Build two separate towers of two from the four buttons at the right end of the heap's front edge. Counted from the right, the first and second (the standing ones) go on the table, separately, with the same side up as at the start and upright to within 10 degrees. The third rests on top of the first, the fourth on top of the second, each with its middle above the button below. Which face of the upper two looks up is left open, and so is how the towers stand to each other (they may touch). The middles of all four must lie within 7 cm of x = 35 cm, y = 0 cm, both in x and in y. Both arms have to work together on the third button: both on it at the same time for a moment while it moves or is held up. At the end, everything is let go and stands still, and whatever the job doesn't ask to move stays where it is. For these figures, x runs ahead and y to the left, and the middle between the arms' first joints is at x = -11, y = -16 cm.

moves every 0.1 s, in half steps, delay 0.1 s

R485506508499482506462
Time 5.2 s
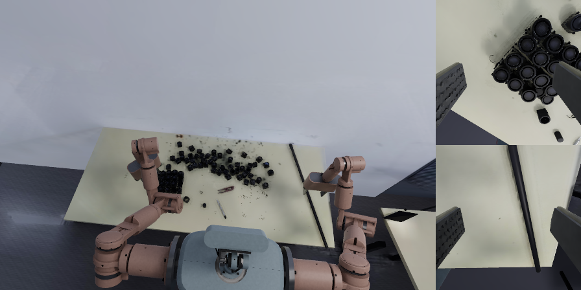C559 R626818364500600500599500489082e640784318 L415818387499600503579499561082e435786341

R469514515497464514462
R454520523500446520485 L504498500
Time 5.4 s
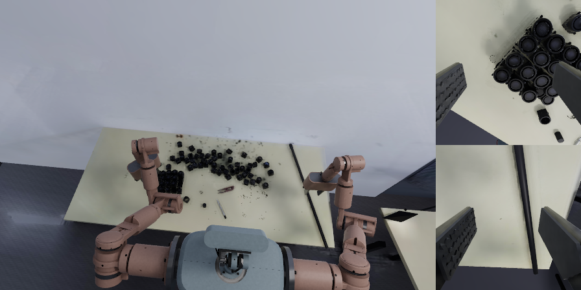C559 R624818365497600500600503499053e640784318 L415818387499600503579499561082e435786341

R442524528503434526500e520484502
R438524528505432528500e520484502
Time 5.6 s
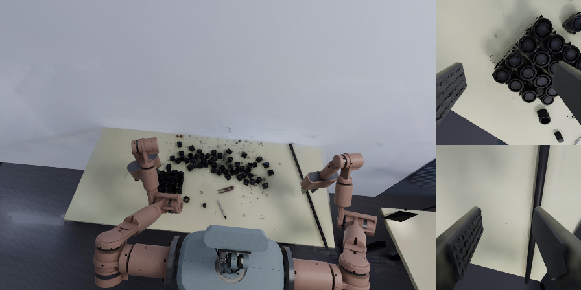C559 R616821368486599498595514529045e642783318 L415818387499600503579499561082e435786341

R441524530509430527500
R439526532513432529500
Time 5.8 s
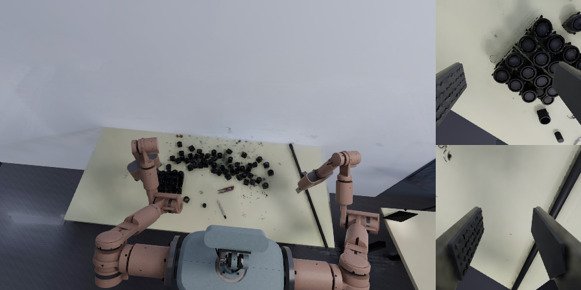C559 R612822371479598497585519549044e643781319 L415818387499600503579499561082e435786341

R437526530515434531500
R437524530517434530500
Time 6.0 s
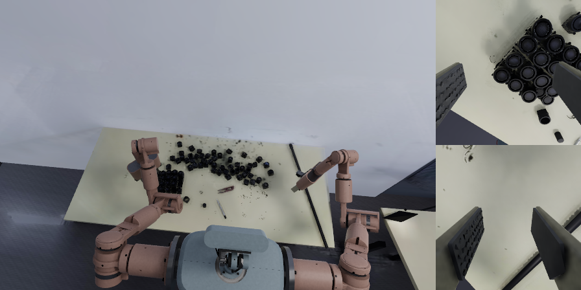C559 R604825375468594495560524576044e643780320 L415818387499600503579499561082e435786341

R437524530521436530500
R440526528523440530500
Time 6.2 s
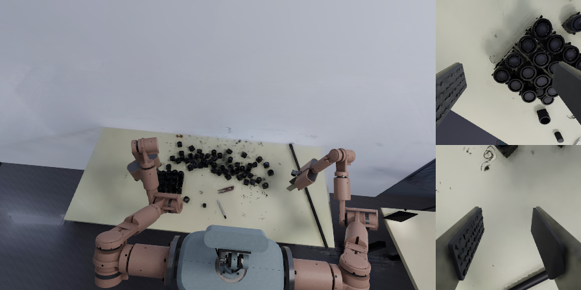C559 R597827379458591494535523591044e641780321 L415818387499600503579499561082e435786341

R444530526525444530500
R446534523523456526500
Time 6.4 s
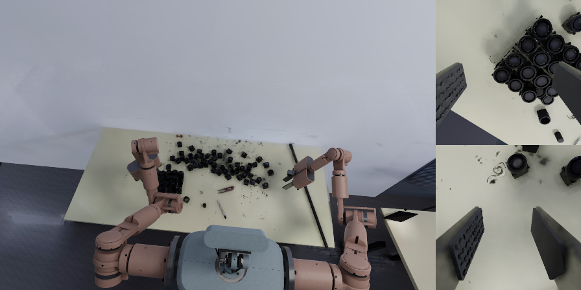C559 R592830382450586492511515598044e639779322 L415818387499600503579499561082e435786341

R446536523518466520500
R448538523516470517500
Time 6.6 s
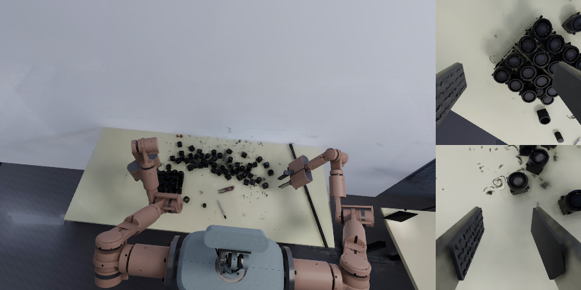C559 R586833385445583492496507600044e637779324 L415818387499600503579499561082e435786341

R450538523516472517500
R471524511509486509500
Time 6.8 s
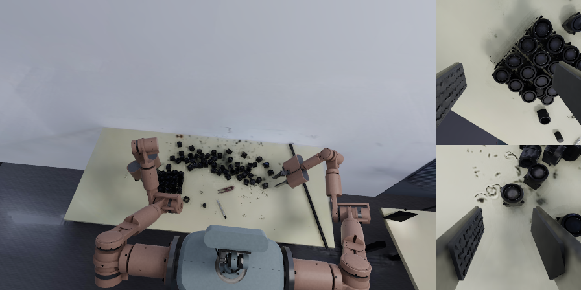C559 R582836387442581491487502599044e634779325 L415818387499600503579499561082e435786341

R490510501
R498506496
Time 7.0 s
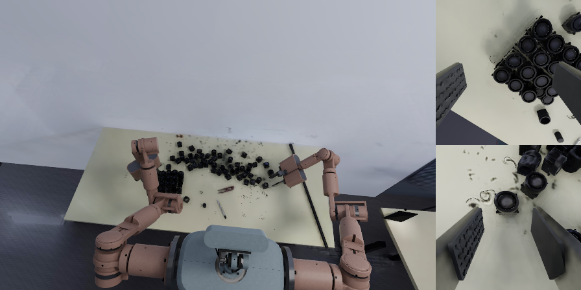C559 R580837388440579490483499599044e632778326 L415818387499600503579499561082e435786341

R500506496
R500506498
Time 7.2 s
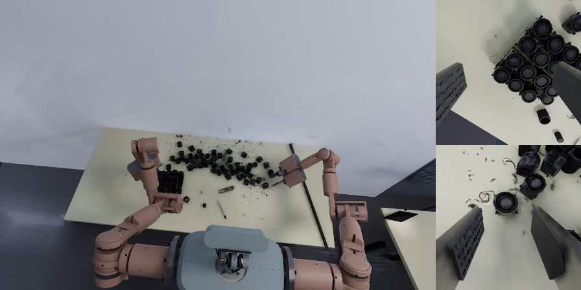C559 R579837388440579491483499599044e632778326 L415818387499600503579499561082e435786341

R500506498
R500504498
hold
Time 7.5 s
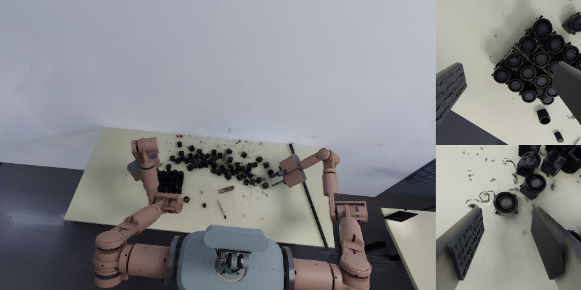C559 R579838388440579491483499599044e632778326 L415818387499600503579499561082e435786341

hold
hold
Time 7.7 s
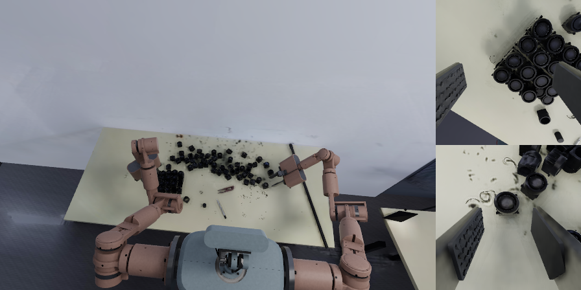C559 R579838388440579491483499599044e632779326 L415818387499600503579499561082e435786341

hold
R488518497
R475536494
R473538493
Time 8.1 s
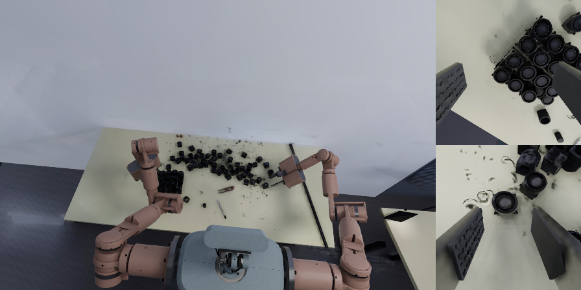C559 R577841388440579491484499599044e631780326 L415818387499600503579499561082e435786341

R475532492
R479526494
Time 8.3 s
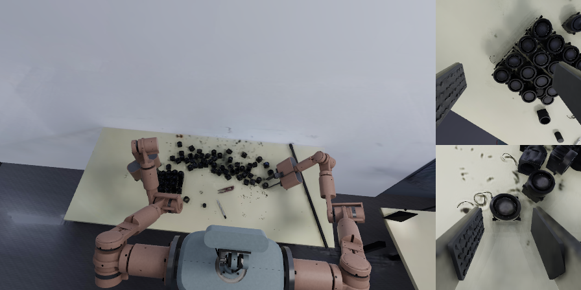C559 R576844387440579491484499599044e630781325 L415818387499600503579499561082e435786341

R483522496
R490512499500498500474
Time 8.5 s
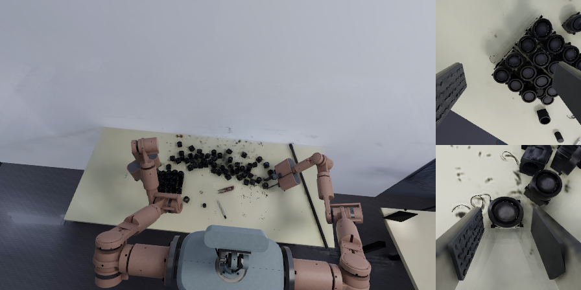C559 R574846387440579491484499599044e628782325 L415818387499600503579499561082e435786341

R496504498500500500474
R498502498498500502490
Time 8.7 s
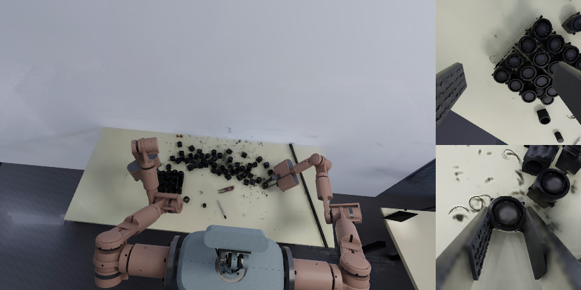C559 R573847387440579491483499599028e628782325 L415818387499600503579499561082e435786341

R500500500500500500491
R500500500500500500491
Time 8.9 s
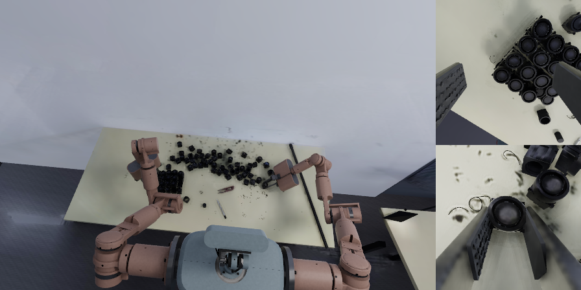C559 R573847387439579491484499599028e628782325 L415818387499600503579499561082e435786341

hold
hold
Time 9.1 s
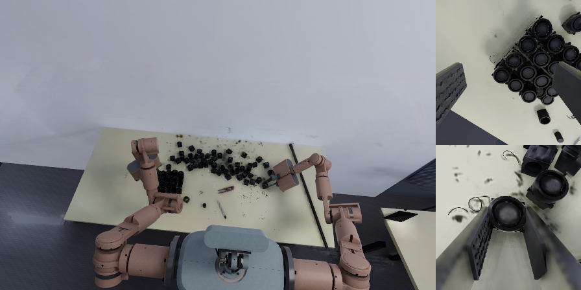C559 R573848387439579490483499599028e628782325 L415818387499600503579499561082e435786341

hold
hold
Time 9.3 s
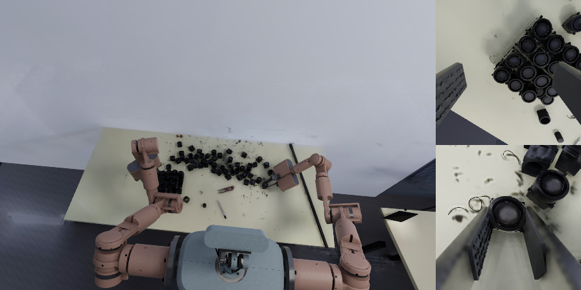C559 R573848387439579490483499599028e628782325 L415818387499600503579499561082e435786341

R504470502
R506442501
R484432502500504500490
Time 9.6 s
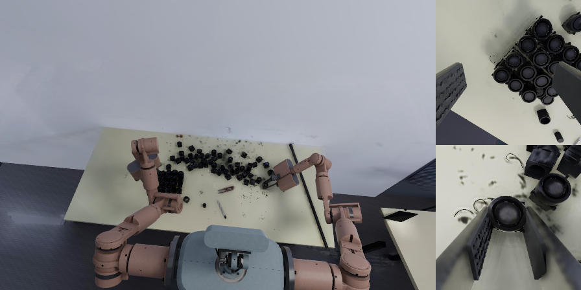C559 R573845386440579489483500599028e628782325 L415818387499600503579499561082e435786341

R462430504502508498490
R424458501502514498490
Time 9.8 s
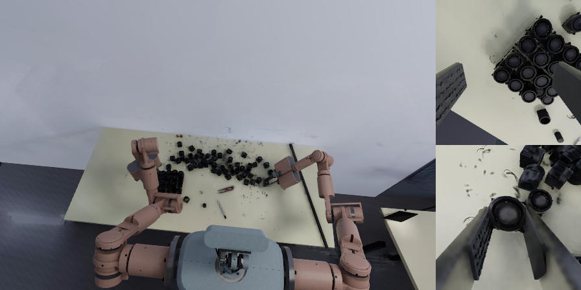C559 R571837387440580491486500599028e628782325 L415818387499600503579499561082e435786341

R390486501502520498490
R375498496502520498490
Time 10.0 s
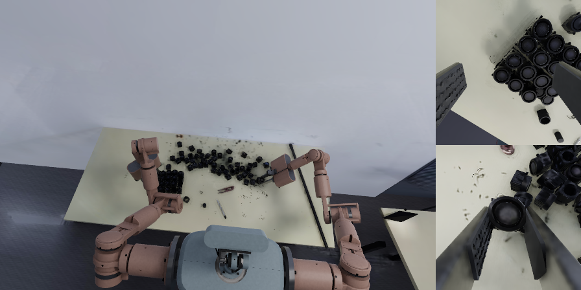C559 R559833387440580497496500600028e623785324 L415818387499600503579499561082e435786341

R373500496502520500490
R373500496502520500490
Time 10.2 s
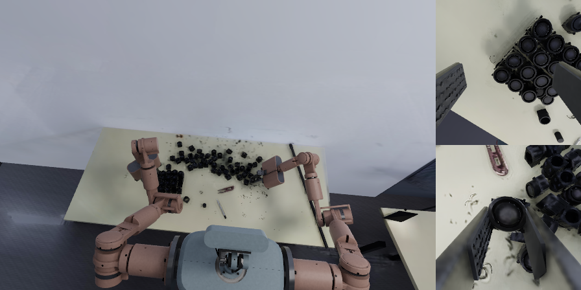C559 R546833387441580503505500600028e616788322 L415818387499600503579499561082e435786341

R373500494502520500490
R373498496502522502490
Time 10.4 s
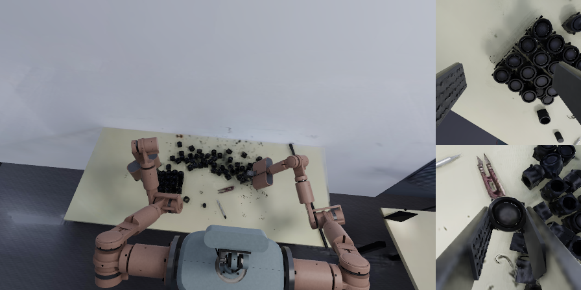C559 R533833387442581508514500599028e608790320 L415818387499600503579499561082e435786341

R373498496500522502490
R373498494500520502490
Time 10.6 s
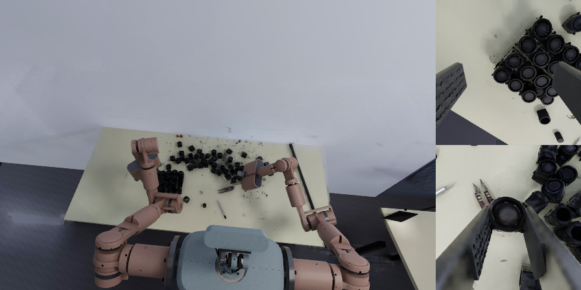C559 R520833387442580514523500597028e600792319 L415818387499600503579499561082e435786341

R371496495502520502490
R377504496502520502490
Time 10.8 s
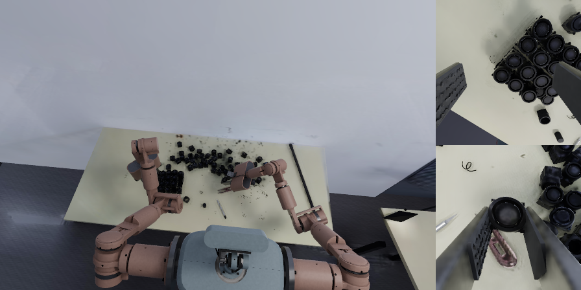C559 R511833388443580518529499596028e593792317 L415818387499600503579499561082e435786341

R383512495502520504490
R405522495500512502490
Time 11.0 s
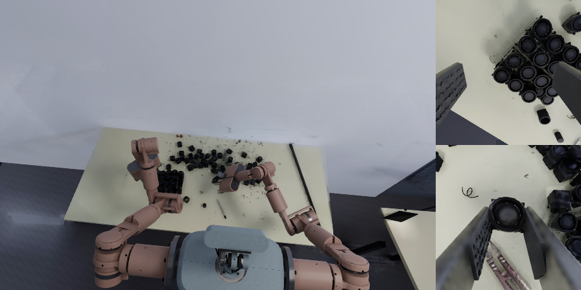C559 R496835388444579525539499592028e582791314 L415818387499600503579499561082e435786341

R423528493500506502490e470482505
R437532494e485484510
